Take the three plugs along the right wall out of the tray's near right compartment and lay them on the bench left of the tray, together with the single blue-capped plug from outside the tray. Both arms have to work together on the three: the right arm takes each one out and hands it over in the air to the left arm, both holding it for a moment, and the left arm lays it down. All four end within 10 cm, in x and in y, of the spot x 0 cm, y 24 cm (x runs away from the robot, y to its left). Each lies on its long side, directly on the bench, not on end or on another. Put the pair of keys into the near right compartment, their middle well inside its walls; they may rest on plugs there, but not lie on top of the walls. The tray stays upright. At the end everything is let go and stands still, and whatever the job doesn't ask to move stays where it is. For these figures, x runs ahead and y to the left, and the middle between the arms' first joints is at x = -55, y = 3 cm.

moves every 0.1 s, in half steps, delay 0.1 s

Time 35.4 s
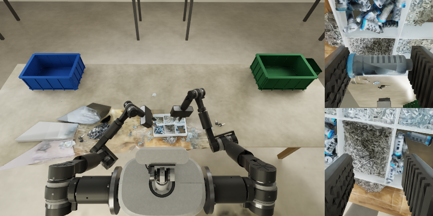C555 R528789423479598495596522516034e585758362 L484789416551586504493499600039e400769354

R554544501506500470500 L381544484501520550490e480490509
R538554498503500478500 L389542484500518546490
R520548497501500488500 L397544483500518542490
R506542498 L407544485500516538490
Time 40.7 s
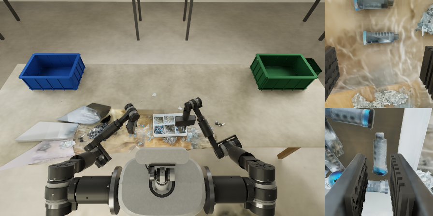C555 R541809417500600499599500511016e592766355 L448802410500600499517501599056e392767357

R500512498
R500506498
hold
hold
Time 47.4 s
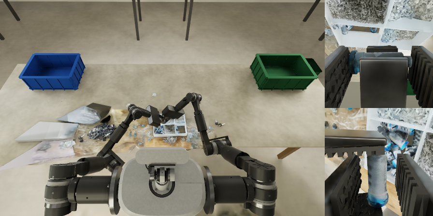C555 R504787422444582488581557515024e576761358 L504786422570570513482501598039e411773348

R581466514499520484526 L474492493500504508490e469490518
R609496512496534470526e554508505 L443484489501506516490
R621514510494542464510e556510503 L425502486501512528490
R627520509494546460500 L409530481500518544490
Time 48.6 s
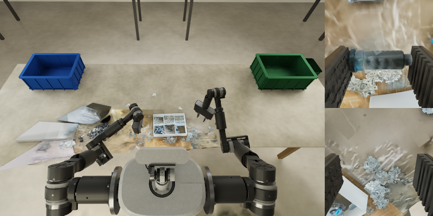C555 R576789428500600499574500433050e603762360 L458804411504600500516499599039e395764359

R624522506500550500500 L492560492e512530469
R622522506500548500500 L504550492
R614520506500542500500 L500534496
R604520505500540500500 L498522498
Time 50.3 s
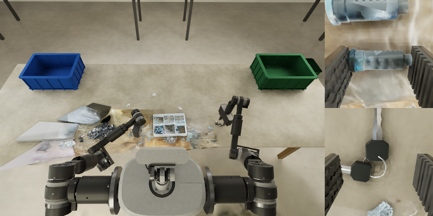C555 R617809430500600500525500403044e615769351 L456817410499600500517500598044e397770353

R508536502500502500493 L504490500500500500506
R504534500 L504484502
R502526498 L502468502
R500518498 L500454502
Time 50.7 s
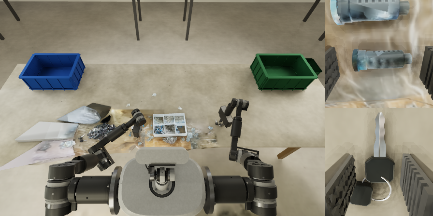C555 R618815431500600500524500403031e615771350 L456815410499600500518501598056e398769354

R500510500 L494438506
L489426511
R500500500500500500481 L469432520
R500498500500500500481 L451442525500498498500e483482517
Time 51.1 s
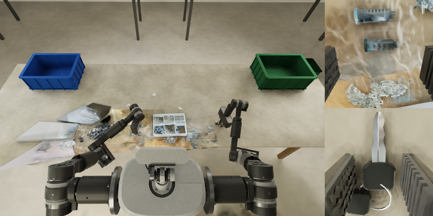C555 R618817431500600500524500403027e615771349 L454802411499600499518501598056e398766358

R500500500500500500490 L449454525e483486513
R500500500500500500491 L459462520
R500500500500500500491 L467468518
L471474516
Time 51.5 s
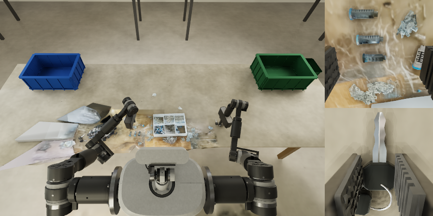C555 R618817431500600500524500403022e615771349 L445792415500600499517501599056e395762361

L479480513
L485486511
L492492504
hold
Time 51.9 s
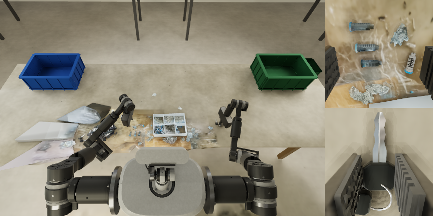C555 R618817431500600500524500403022e615771349 L441788417500600499517501599056e393760363

hold
hold
R502492502
R504484504
R504462502
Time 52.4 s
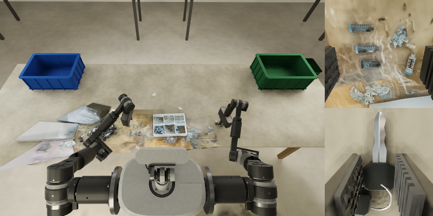C555 R618817431500600500524500403022e615771350 L440788417499600499517501599056e392760363

R502444502
R488430503500490500490
R472420499500480500490
R440440499502456498490
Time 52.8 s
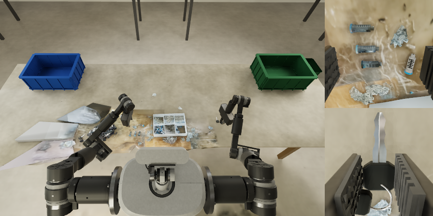C555 R616805430499600498529499404022e616768353 L440788417499600499517501599056e392760363

R410466497502434500490
R399480491500424500490
R397484489502420500490
R397484489502420500490
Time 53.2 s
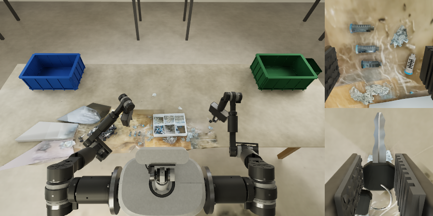C555 R598797428500600499572500431022e614765356 L440788417499600499517501599056e392760363

R397484489500420498490
R397488491500420498490
R395492491500420500490e465484518
R395496489500422500490e461484518
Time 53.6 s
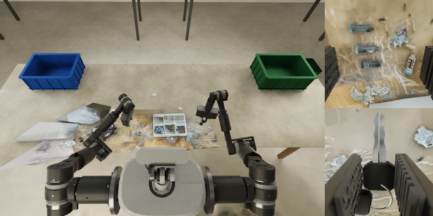C555 R576795426500600499599500487022e610762359 L440788417499600499517501599056e392760363

R393498490500420500490
R397498489500420500490
R399498489500422500490
R409500491500432500490
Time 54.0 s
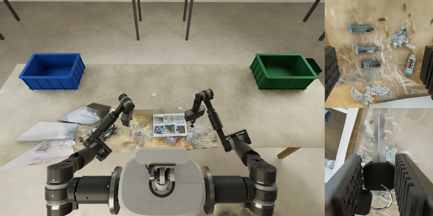C555 R554795424500600499588501547022e602758363 L440788417499600499517501599056e392760363

R421500492502442500490
R442510493502456500490
R458522494500468500490
R482536497500484500490
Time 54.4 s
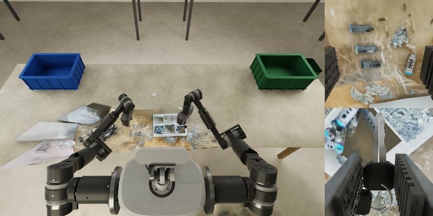C555 R539797422500600500562500578022e596755366 L440788417499600499517501599056e392760363

R502546498
R506536496
R504522496
R502510500
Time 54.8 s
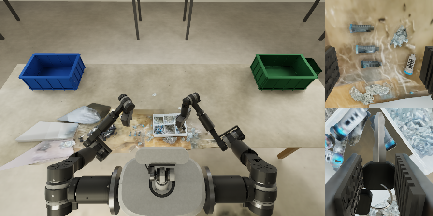C555 R537803422499600500559500581022e596756364 L440788417499600499517501599056e392760363

hold
hold
hold
R500510498
R498518498498498498490
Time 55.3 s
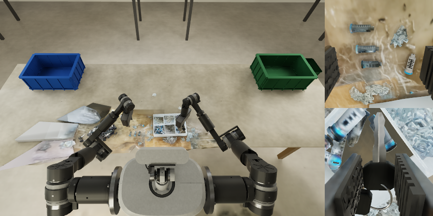C555 R537804422499600500559500581022e596757364 L440788417499600499517501599056e392760363

R500522498
R502522500
R498520498
R496518496
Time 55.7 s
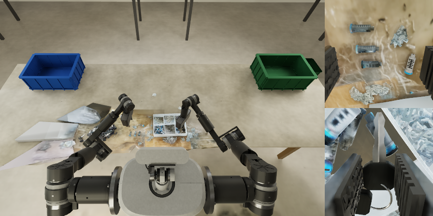C555 R538809422500600499558501581022e596758363 L440788417499600499517501599056e392760363

R496516496
R498516498
R500512500
R500508500
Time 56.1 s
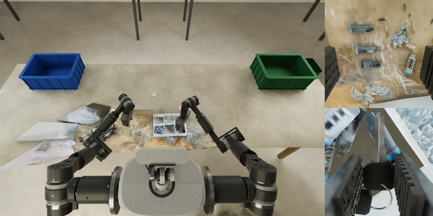C555 R537812421501600499558501581022e595759362 L440788417499600499517501599056e392760363

hold
hold
hold
hold
R500498500500500500514
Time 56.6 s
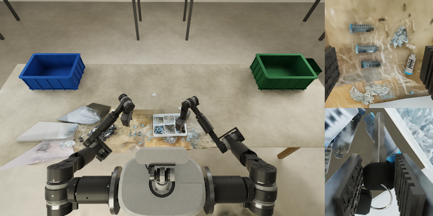C555 R537813422500600499558501581022e595759362 L440788417499600499517501599056e392760363

R500494502500500500506
R500490502
R498486502
R502476502
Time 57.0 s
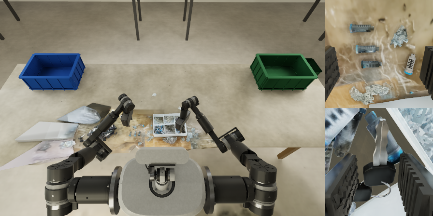C555 R537812421501600498558501581028e595758362 L440788417499600499517501599056e392760363

R506466504
R500450504
R492436502
R488436507502500502528
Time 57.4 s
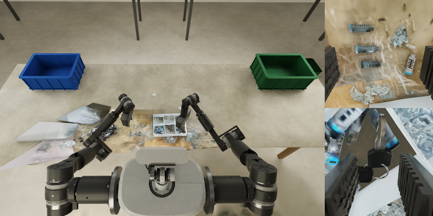C555 R538804421501600498558501582028e595756364 L440788417500600499517501599056e392760363

R486438509502500502528
R487448511502500500511
R485456513
R487464511
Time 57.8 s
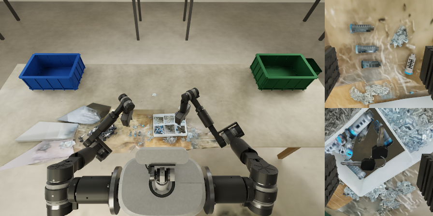C555 R535793423501600499557500582056e593751368 L440788417500600499517501599056e392760363

R489470511
R494484504
R498494502
hold
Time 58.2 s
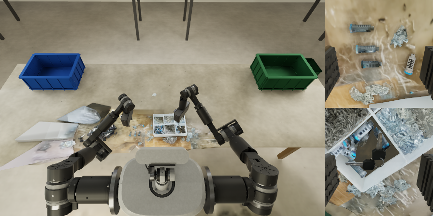C555 R533788424501600499557500582056e591748370 L440788417499600499517501599056e392760363

hold
hold
hold
hold
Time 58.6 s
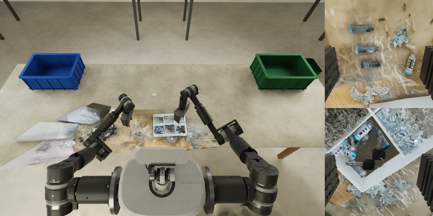C555 R533788424501600499557500582056e591748370 L440788417499600499517501599056e392760363

hold
hold
hold
hold
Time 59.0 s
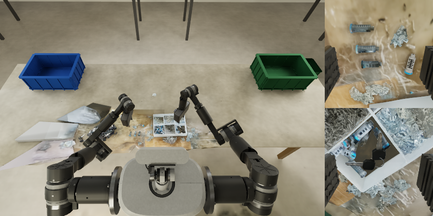C555 R533788424501600499557500582056e591748370 L440788417500600499517501599056e392760363

hold
hold
hold
hold
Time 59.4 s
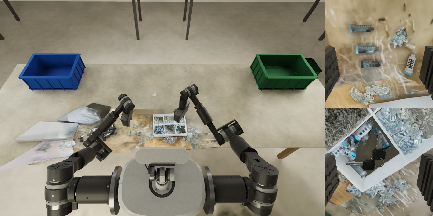C555 R533788424501600499557500582056e591748370 L440788417500600499517501599056e392760363

done
